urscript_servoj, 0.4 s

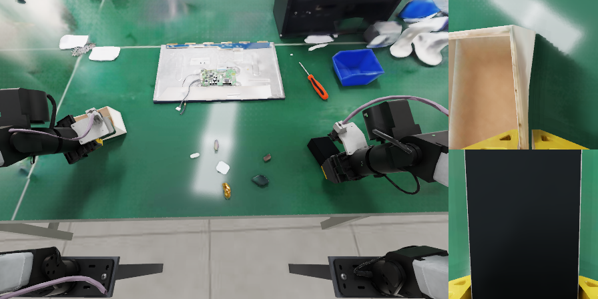R joints 9 75 36 -33 -3 -10, 250 -298 35, 30 11 -95, 34 -94 0, 48. L joints 5 82 38 -15 12 67, 330 347 49, 54 -15 -83, -78 -46 -42, 5. Camera 28 -9 563, 46 1 -89, 0 -100 -1
servoj([0.1580, 1.3032, 0.6327, -0.5845, -0.0602, -0.1815]) # right
rq_move(124) # right
servoj([0.0863, 1.4301, 0.6716, -0.2563, 0.2049, 1.1631]) # left
rq_move(243) # left

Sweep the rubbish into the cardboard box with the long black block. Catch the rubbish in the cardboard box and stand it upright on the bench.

servoj([0.5362, 1.3244, 0.7767, -0.7691, 0.2819, 0.2760]) # right
rq_move(245) # right
servoj([-0.1220, 1.1447, 0.6946, -0.5017, 0.0765, 0.9925]) # left
rq_move(255) # left
